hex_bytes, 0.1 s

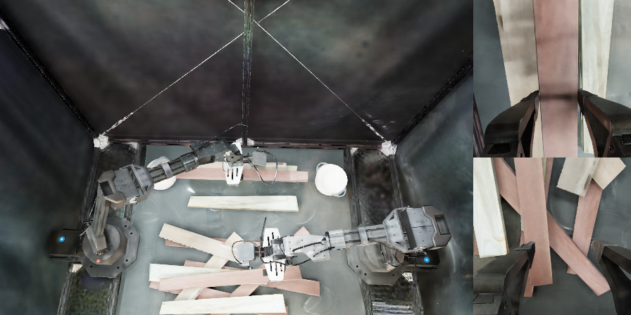R 87 1110 144, -25 97 -2, -5 1 100, 62. L 5 1133 442, 22 98 -1, -3 -1 -100, 41. Camera 1251, 0 91 41, 100 0 0

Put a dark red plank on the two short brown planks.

87B7CC83F8008008000018007BD8018008008008CF
